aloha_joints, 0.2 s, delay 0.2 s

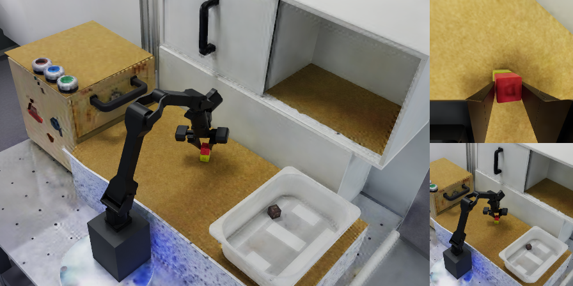R joints 3 112 82 -47 3 -29, 415 14 59, 23 -4 -97, 51 -85 15, 30. Camera -565 -838 1184, 59 48 -65, 67 -74 6
[0.058, 1.951, 1.428, -0.814, 0.055, -0.502, 0.35]

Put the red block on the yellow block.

[0.055, 1.956, 1.428, -0.811, 0.053, -0.501, 0.69]
